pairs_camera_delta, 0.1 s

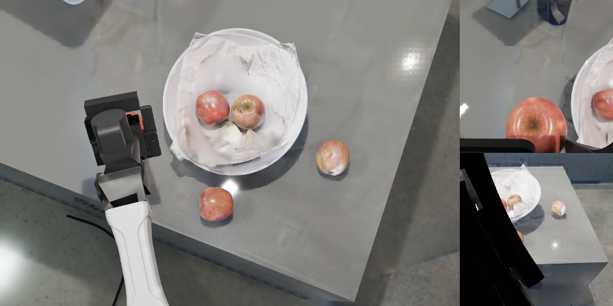R -202 -24 1137, -17 -48 86, 98 -19 8, 69. Camera 1301, 0 -24 -97

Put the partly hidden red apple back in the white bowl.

position x=+51 y=-8 z=-51 rotation rx=+0.4 ry=+5.4 rz=-1.4 grip=-15
